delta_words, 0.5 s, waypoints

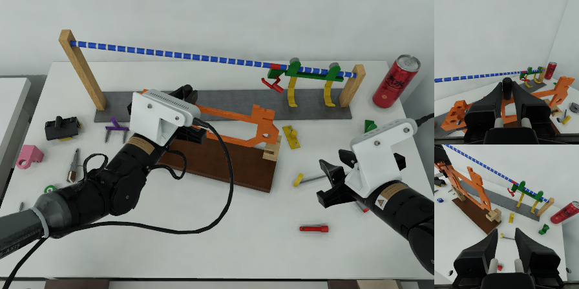R 197 501 251, -25 60 76, 91 -12 40, 31. L -62 460 368, 44 12 89, 90 0 -44, 18. Camera 705, -1 87 50, 100 1 0

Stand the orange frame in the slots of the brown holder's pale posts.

R tipaway 0 close 1 L left 1 down 8 near 1 tipaway 0 close 18
